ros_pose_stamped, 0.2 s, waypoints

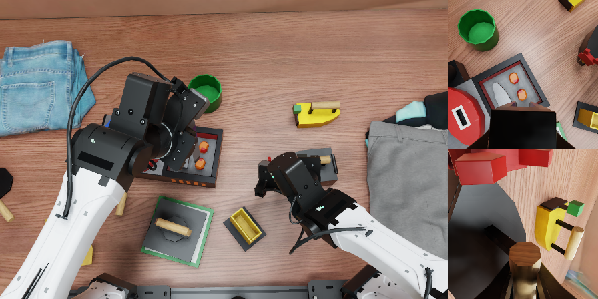R 285 -149 88, 70 -15 -70, 71 6 70, 17. L 294 96 240, 41 -35 -84, -62 -78 2, 21. Camera 25 31 893, 34 -1 -94, -3 -100 0
right_pose: {position: {x: 0.2850, y: -0.1493, z: 0.0880}, orientation: {x: 0.652, y: 0.650, z: 0.210, w: 0.328}}
right_gripper: {position: 0.0173}
left_pose: {position: {x: 0.2944, y: 0.0958, z: 0.2396}, orientation: {x: 0.906, y: -0.315, z: 0.262, w: 0.101}}
left_gripper: {position: 0.0209}

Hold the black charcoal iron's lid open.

right_pose: {position: {x: 0.2848, y: -0.1508, z: 0.0906}, orientation: {x: 0.659, y: 0.648, z: 0.220, w: 0.313}}
right_gripper: {position: 0.0000}
left_pose: {position: {x: 0.2942, y: 0.0955, z: 0.2397}, orientation: {x: 0.906, y: -0.316, z: 0.263, w: 0.101}}
left_gripper: {position: 0.0193}
